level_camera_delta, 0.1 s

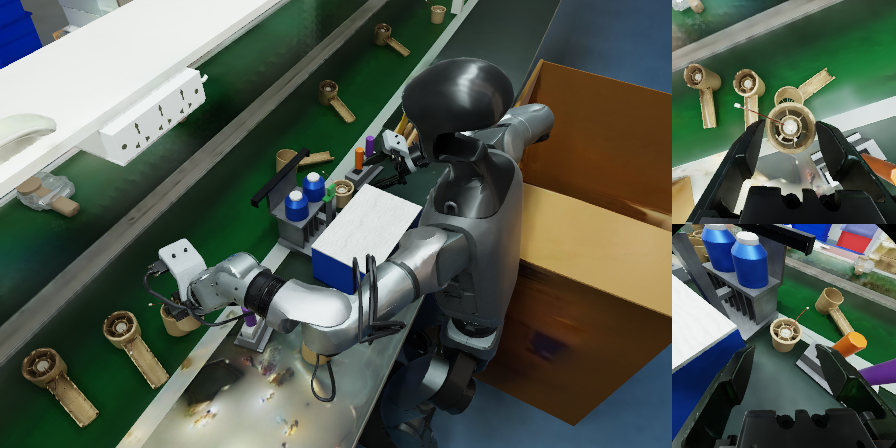R 73 716 806, -89 45 -5, -10 -9 99, 68. L -259 674 441, -51 77 40, 73 13 67, 56. Camera 801, 0 74 67, 100 0 0

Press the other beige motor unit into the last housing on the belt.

R499508507489501496499 L500500500500500500459
